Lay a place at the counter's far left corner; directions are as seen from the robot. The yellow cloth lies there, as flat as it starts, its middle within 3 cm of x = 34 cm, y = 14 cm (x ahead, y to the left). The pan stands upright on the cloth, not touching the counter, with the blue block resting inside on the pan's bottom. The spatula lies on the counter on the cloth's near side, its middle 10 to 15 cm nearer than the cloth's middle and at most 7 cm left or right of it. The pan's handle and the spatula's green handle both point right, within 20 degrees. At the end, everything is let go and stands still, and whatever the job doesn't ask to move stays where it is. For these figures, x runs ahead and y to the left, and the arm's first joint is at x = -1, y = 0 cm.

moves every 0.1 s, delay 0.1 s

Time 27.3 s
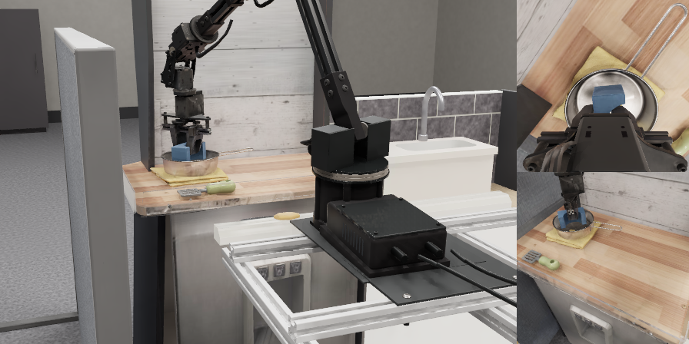C514 R468559510501600500416501554017

R501507504501499500514
R501503504502499501512
R501501504502500501509
R501500503
R502501502
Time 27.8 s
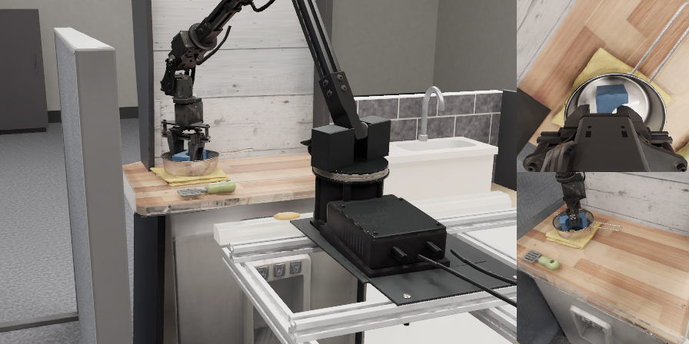C514 R467561510501600501416500554027

R502501502
R501500502
hold
hold
hold
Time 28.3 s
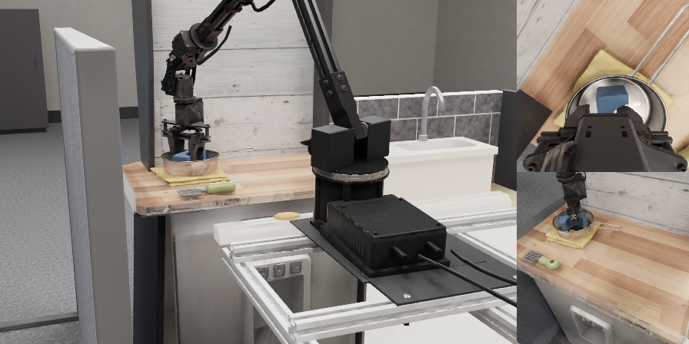C514 R467561511500600501416499554027

R500494501
R500489500
R500478500
R501469499
R499466500
R500469501
R500479500
R500486500
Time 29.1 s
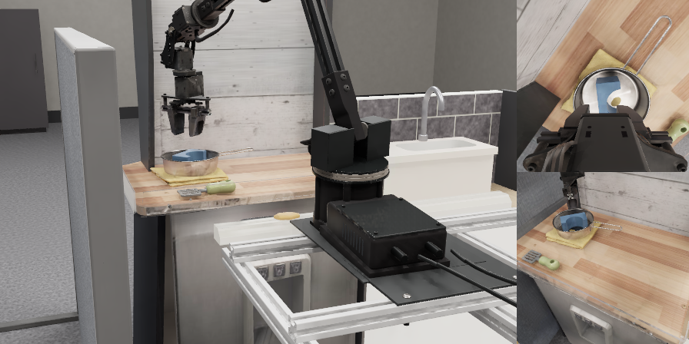C514 R468549511501600501416500554027

R500492500
R500497499
R500498498
R500498498
R500498498
R501499498
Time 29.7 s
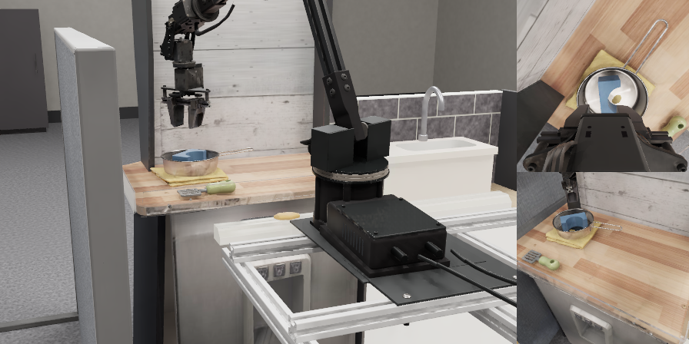C514 R468547511501600501416500554027

hold
hold
hold
hold
hold
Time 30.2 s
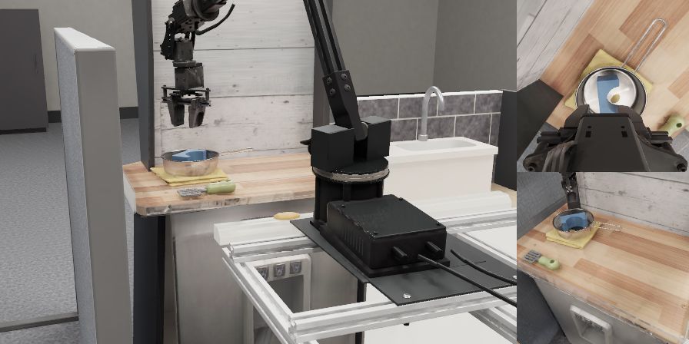C514 R468546511501600501416500554027

hold
hold
hold
hold
hold
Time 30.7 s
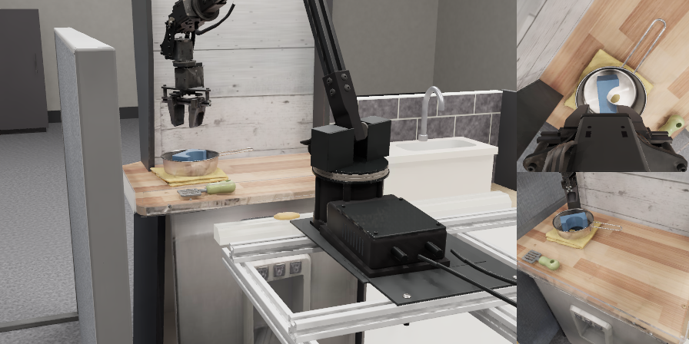C514 R468546511501600501416500554027

hold
hold
hold
hold
hold
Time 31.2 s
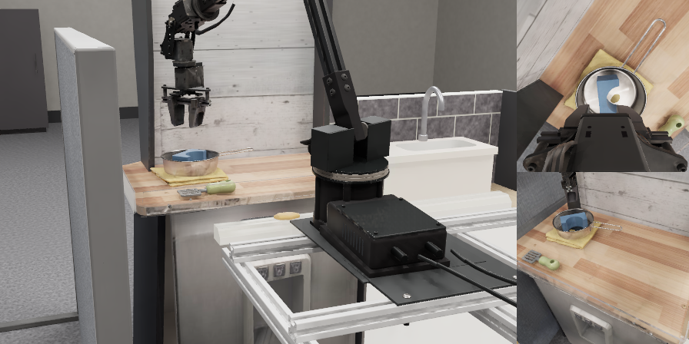C514 R468546511501600501416500554027

done
